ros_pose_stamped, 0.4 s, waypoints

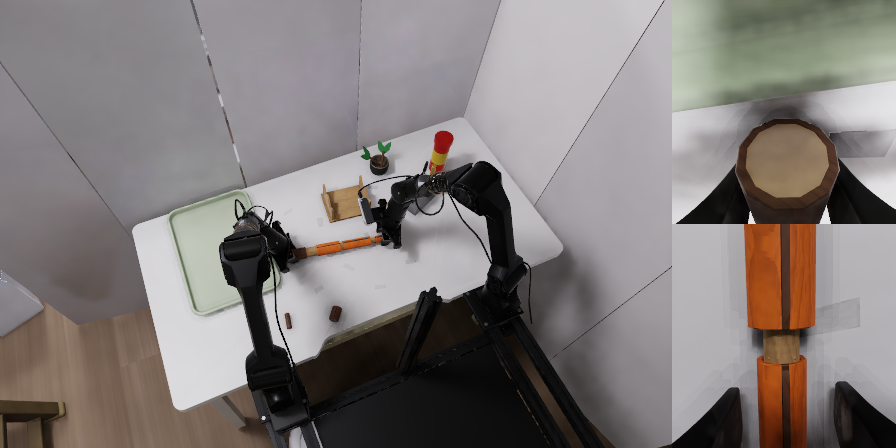R 312 -128 21, 4 23 -97, 99 -16 0, 42. L 355 140 18, -8 -45 -89, 98 -18 0, 34. Camera -333 279 1292, 49 -20 -85, -38 -92 -1
right_pose: {position: {x: 0.3117, y: -0.1280, z: 0.0207}, orientation: {x: -0.756, y: -0.644, z: -0.089, w: 0.075}}
right_gripper: {position: 0.0418}
left_pose: {position: {x: 0.3553, y: 0.1402, z: 0.0184}, orientation: {x: 0.745, y: 0.625, z: -0.180, w: 0.148}}
left_gripper: {position: 0.0340}

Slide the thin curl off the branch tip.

right_pose: {position: {x: 0.3100, y: -0.1251, z: 0.0205}, orientation: {x: -0.760, y: -0.638, z: -0.091, w: 0.080}}
right_gripper: {position: 0.0428}
left_gripper: {position: 0.0226}
